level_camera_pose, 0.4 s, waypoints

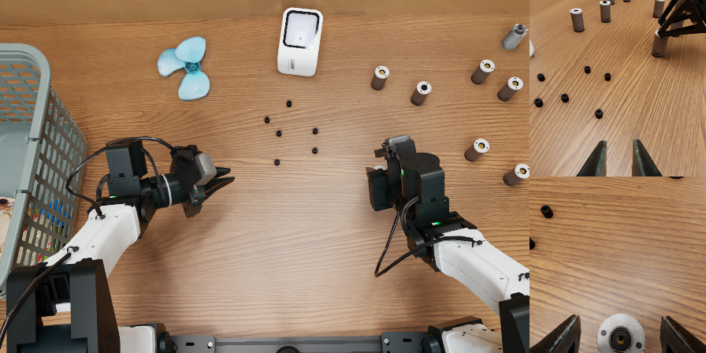R 200 833 307, -18 68 71, 97 0 24, 47. L -99 776 276, 86 37 35, 38 -2 -92, 13. Camera 902, -3 94 33, 100 4 0
R550708327482568571597500524047 L475694319586537535538498408013

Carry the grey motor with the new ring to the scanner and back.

R550711326482568572597500524048
